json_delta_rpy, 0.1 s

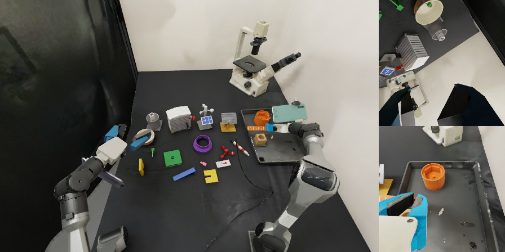R 533 -435 111, 73 11 -68, 7 -99 -8, 8. L 331 261 282, 89 -14 -44, 36 81 46, 103. Camera -112 -6 858, 66 1 -75, 1 -100 -1

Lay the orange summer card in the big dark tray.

{"right": {"position": {"x": -12.4, "y": -2.5, "z": 2.1}, "rotation": {"roll": 0.6, "pitch": 1.2, "yaw": -0.1}, "grip": 0.00}, "left": {"grip": 0.69}}
